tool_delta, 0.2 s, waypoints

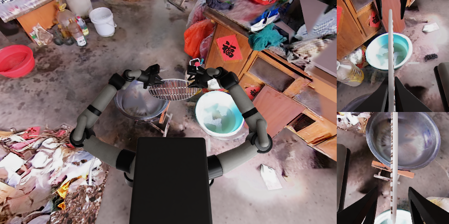R 118 811 629, -67 73 13, 1 -17 99, 39. L -27 807 631, 85 52 8, -1 17 -99, 7. Camera 1505, 1 87 49, 100 -1 0

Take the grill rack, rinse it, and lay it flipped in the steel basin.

R498501511500501501500 L500500500500500500493
